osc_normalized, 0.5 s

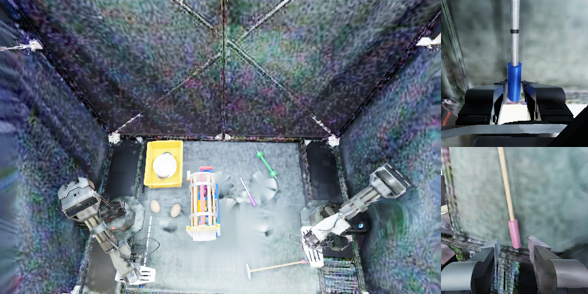R -146 -344 95, -25 -6 -97, 97 6 -25, 32. L -262 331 32, -17 -1 -99, 0 -100 0, 18. Camera -225 -6 1236, 45 2 -89, 2 -100 -1

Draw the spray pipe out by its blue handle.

[-0.031, -0.061, -0.102, 0.007, 0.010, 0.125, 0.02, -0.005, 0.007, -0.003, 0.000, 0.000, 0.000, 1.00]
